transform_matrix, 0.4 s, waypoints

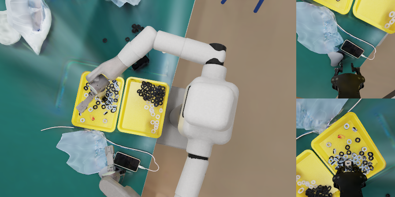R 519 8 76, 12 19 -97, 83 -56 -1, 25. L 341 380 133, 1 0 -100, -92 -39 -1, 34. Camera 228 110 1465, 2 -11 -99, -98 -18 0
right matrix: 0.548 0.827 0.124 0.519 0.804 -0.561 0.194 0.008 0.230 -0.007 -0.973 0.076; gripper: 0.025
left matrix: 0.388 -0.922 0.005 0.341 -0.922 -0.388 0.003 0.380 -0.001 -0.006 -1.000 0.133; gripper: 0.034

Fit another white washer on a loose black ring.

right matrix: 0.565 0.809 0.161 0.521 0.777 -0.588 0.225 0.065 0.277 -0.002 -0.961 0.074; gripper: 0.000
left matrix: 0.388 -0.922 0.004 0.341 -0.922 -0.388 0.002 0.380 0.000 -0.004 -1.000 0.133; gripper: 0.035
